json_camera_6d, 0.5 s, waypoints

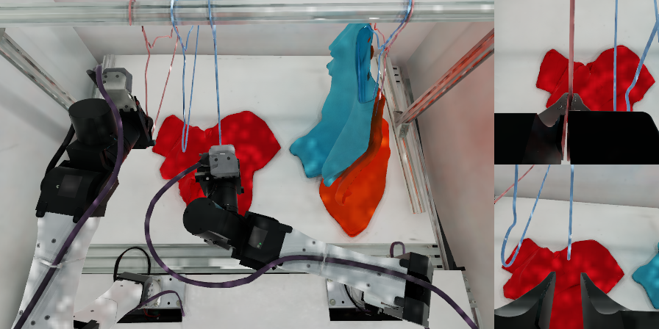R -57 -15 621, -8 -88 48, 100 -7 4, 28. L -219 -95 624, 8 -65 76, 99 1 -10, 4. Camera 900, 1 -35 -94
{"right": {"position": [-0.057, -0.015, 0.621], "rotation": [-0.001, -0.478, -0.879, 0.996, -0.075, 0.039], "gripper": 0.028}, "left": {"position": [-0.219, -0.095, 0.624], "rotation": [-0.061, -0.763, -0.643, 0.995, 0.005, -0.100], "gripper": 0.004}}

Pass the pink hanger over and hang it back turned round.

{"right": {"position": [-0.057, -0.015, 0.621], "rotation": [0.000, -0.477, -0.879, 0.996, -0.074, 0.040], "gripper": 0.027}, "left": {"position": [-0.231, -0.092, 0.625], "rotation": [-0.084, -0.751, -0.655, 0.996, -0.055, -0.065], "gripper": 0.000}}
